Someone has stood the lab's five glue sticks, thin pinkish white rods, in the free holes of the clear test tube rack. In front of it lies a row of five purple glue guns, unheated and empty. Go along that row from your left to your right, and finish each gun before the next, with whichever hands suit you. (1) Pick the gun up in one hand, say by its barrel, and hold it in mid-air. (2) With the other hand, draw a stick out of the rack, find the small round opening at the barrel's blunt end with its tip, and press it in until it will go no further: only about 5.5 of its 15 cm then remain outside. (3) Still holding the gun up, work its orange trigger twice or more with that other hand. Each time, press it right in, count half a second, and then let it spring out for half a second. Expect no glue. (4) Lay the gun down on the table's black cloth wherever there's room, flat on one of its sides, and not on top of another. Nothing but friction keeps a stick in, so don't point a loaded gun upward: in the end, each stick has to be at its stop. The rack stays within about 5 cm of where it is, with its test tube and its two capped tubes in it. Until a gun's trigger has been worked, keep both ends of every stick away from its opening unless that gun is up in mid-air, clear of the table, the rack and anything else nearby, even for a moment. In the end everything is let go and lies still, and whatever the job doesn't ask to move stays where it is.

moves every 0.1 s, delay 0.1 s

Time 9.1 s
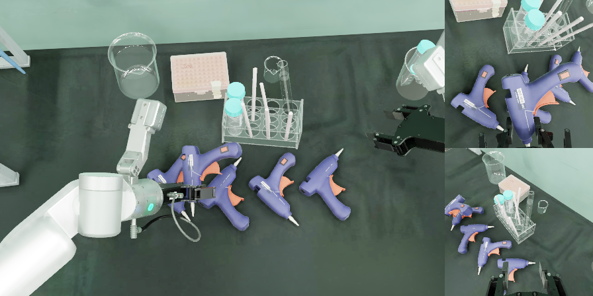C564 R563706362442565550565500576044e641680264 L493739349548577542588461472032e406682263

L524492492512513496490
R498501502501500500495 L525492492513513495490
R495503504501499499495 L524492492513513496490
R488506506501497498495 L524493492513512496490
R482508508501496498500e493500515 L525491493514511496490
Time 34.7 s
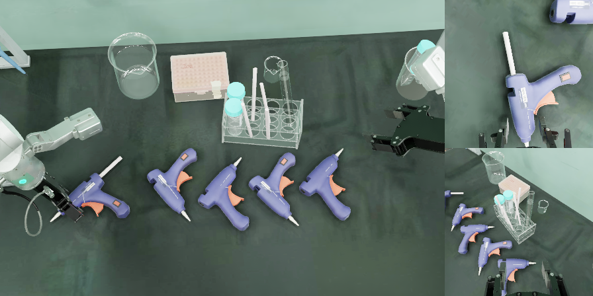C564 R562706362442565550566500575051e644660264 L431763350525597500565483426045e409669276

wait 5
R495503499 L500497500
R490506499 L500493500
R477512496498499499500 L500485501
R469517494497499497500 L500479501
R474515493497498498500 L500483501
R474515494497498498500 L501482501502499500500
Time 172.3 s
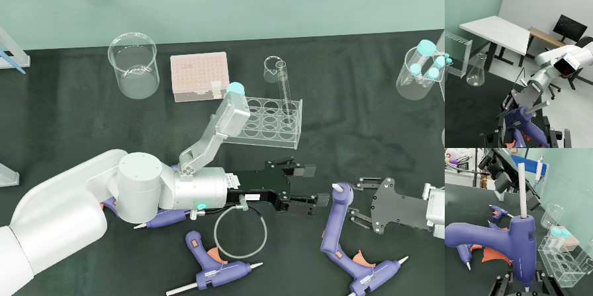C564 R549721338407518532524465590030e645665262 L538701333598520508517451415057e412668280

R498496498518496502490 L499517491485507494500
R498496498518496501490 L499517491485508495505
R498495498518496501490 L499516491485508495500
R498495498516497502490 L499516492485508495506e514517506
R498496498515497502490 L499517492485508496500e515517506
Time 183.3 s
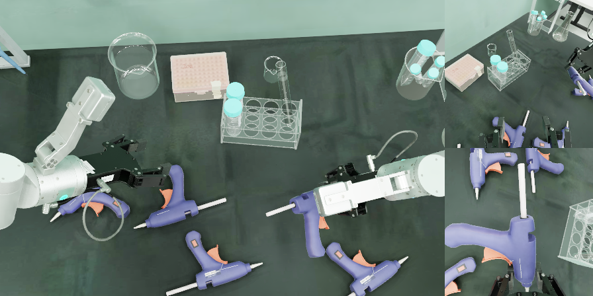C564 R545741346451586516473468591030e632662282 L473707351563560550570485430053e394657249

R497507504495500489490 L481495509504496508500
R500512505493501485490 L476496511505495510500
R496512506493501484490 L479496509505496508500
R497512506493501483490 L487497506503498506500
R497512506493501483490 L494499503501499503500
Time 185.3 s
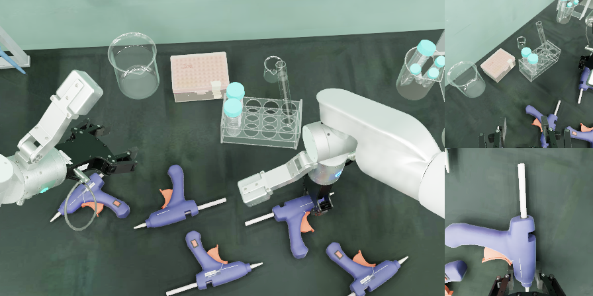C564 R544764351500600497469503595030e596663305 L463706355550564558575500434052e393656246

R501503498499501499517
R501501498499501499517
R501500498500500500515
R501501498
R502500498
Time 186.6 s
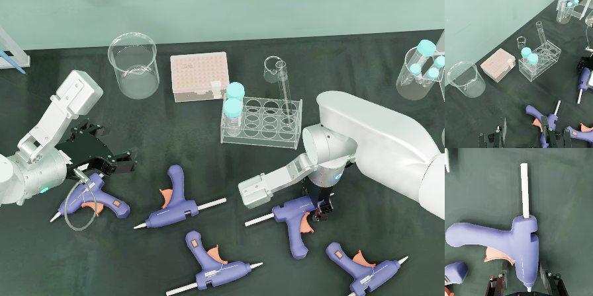C564 R544764350500600497469503595046e597662305 L463706355550564558575500434052e393656246

R499474501
R499463500
R498457503
R499457503
R499468502e500475498
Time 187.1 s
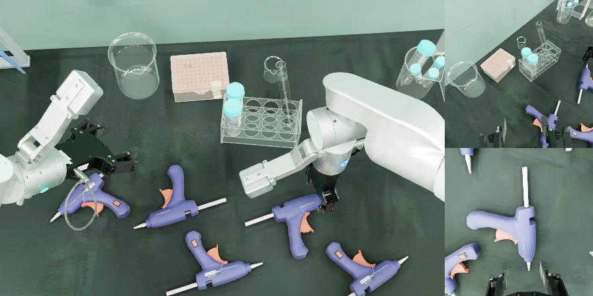C564 R544748350501600496469504595046e599654304 L463706355550564558575500434052e393656246

R499479502e497479499
R501490502
R499496501
hold
hold
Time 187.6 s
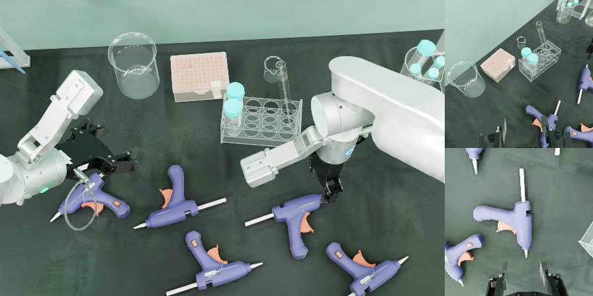C564 R544742350500600497469503595046e599648303 L463706355550564558575500434052e393656246

hold
hold
hold
hold
hold
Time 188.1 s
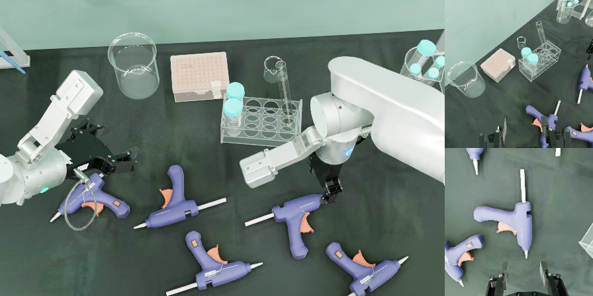C564 R544742350500600497469503595046e599648303 L463706355550564558575500434052e393656246

hold
hold
hold
hold
hold
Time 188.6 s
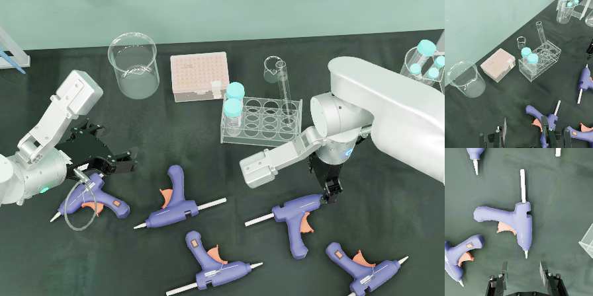C564 R544742350500600497469503595046e599648303 L463706355550564558575500434052e393656246

done
